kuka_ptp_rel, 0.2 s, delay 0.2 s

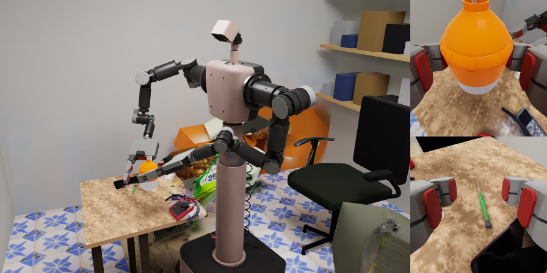R joints -22 64 -65 -65 93 -43 5, 447 -220 59, 55 65 -53, 75 -66 -3, 83. L joints -80 -105 142 -114 5 58 14, 458 -42 174, 51 -72 -47, -83 -56 -3, 73. Torso joints 51. Base. Camera 1029 1383 912, -50 -80 -34, -85 53 0

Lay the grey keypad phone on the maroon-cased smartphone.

R: PTP_REL {A1 0.86, A2 -0.68, A3 -0.16, A4 -1.65, A5 0.29, A6 0.10, A7 -0.88}
R: GRIP(105.7)
L: GRIP(71.6)
